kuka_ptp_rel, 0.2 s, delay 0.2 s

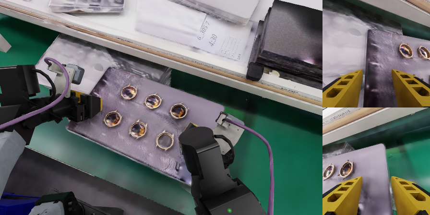R joints 44 72 54 -27 27 44, 301 -43 192, 76 11 -64, -8 -96 -26, 56. L joints 29 64 47 -37 35 13, 291 283 177, 71 -26 -65, -6 -95 31, 55. Camera 103 -1 697, 41 16 -90, 37 -93 0

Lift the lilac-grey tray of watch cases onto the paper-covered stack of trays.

R: PTP_REL {A1 4.83, A2 8.25, A3 7.78, A4 -2.54, A5 3.71, A6 4.57}
R: GRIP(55.1)
L: PTP_REL {A1 6.39, A2 9.13, A3 7.75, A4 -7.04, A5 1.98, A6 8.99}
L: GRIP(54.9)
